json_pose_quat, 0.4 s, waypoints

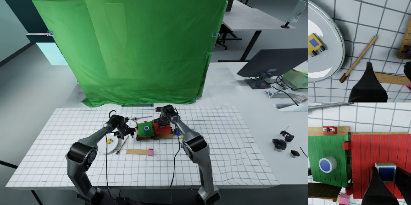R 423 -83 96, 14 9 -99, 14 -99 -7, 30. L 336 163 71, 0 -10 -99, 20 -98 10, 60. Camera -58 -43 899, 65 2 -76, 2 -100 -1
{"right": {"position": [0.423, -0.083, 0.096], "rotation": [0.040, -0.994, -0.066, -0.074], "gripper": 0.030}, "left": {"position": [0.336, 0.163, 0.071], "rotation": [0.050, 0.994, 0.100, -0.007], "gripper": 0.060}}

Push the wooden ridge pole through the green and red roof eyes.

{"right": {"position": [0.423, -0.081, 0.093], "rotation": [0.041, -0.993, -0.074, -0.082], "gripper": 0.000}, "left": {"position": [0.305, 0.198, 0.062], "rotation": [0.011, 0.993, -0.118, -0.003]}}
